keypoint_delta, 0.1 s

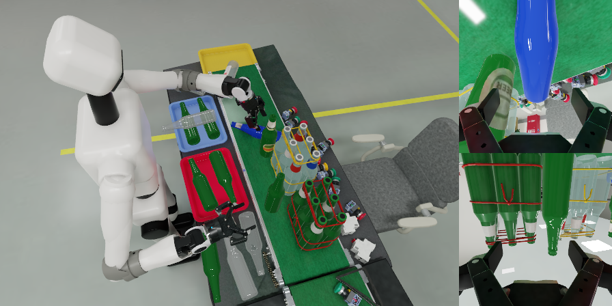R 75 985 384, 91 0 41, -41 0 91, 88. L 151 1046 843, 48 86 -19, 36 0 93, 88. Camera 1215, 0 84 55, 100 0 0

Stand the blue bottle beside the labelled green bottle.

R500500500502500496498501505 L506507494499502509498504500
